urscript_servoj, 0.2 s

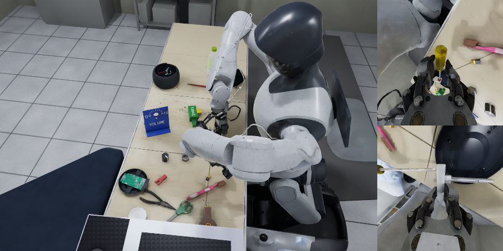R joints 42 -69 -36 -118 74 33 35, 245 -4 81, -18 26 -95, 39 -86 -31, 17. L joints -53 -54 60 -115 126 22 64, 222 162 114, -54 -25 -81, 63 52 -58, 22. Camera 291 835 1122, 9 -64 -76, -99 -15 1
servoj([0.7288, -1.2031, -0.6242, -2.0654, 1.2835, 0.5738, 0.6163]) # right
rq_move(219) # right
servoj([-0.9278, -0.9344, 1.0556, -2.0090, 2.2007, 0.3922, 1.1153]) # left
rq_move(208) # left

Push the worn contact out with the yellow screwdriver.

servoj([0.7307, -1.2038, -0.6264, -2.0677, 1.2828, 0.5750, 0.6163]) # right
rq_move(255) # right
servoj([-0.9490, -0.9121, 1.0698, -2.0249, 2.2090, 0.3976, 1.1231]) # left
rq_move(254) # left
